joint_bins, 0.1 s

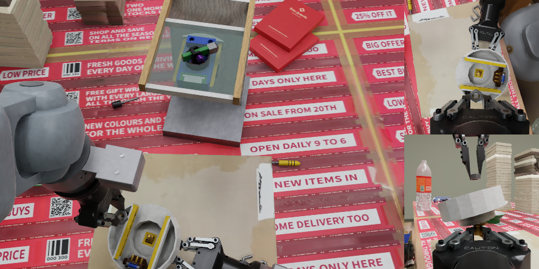R joints -36 38 -42 113 37 16 0, 371 83 65, 47 88 -4, 88 -47 2, 15. L joints -100 -77 134 -115 -77 3 43, 387 128 173, 5 -12 -99, -95 30 -9, 21. Camera 126 24 840, 51 -6 -86, -11 -99 0

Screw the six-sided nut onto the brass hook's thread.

125 132 127 130 124 125 139 0 135 132 121 131 111 159 126 14
